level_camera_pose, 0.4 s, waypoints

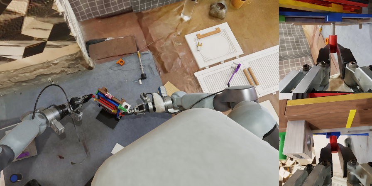R -80 1042 204, -97 -2 -25, -2 100 -3, 11. L -246 1037 294, 67 47 57, -29 88 -39, 11. Camera 1202, 0 96 29, 100 0 0
R480760301403498475498600497011 L438759324567547557471588461011

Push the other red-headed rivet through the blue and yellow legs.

R480760301403498475498600497000 L439760323567548556471587461000
